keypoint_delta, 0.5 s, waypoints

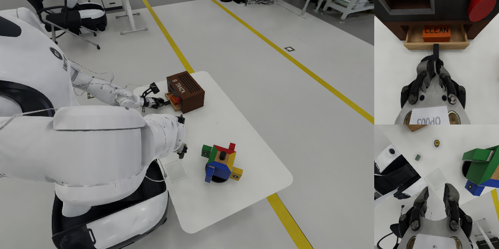R -46 678 390, 7 95 30, 98 0 -21, 38. L -159 836 834, 77 50 41, 47 0 -88, 0. Camera 865, 0 78 62, 100 0 0

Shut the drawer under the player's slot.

R499501500507499501498499502 L520500510500500500500500500
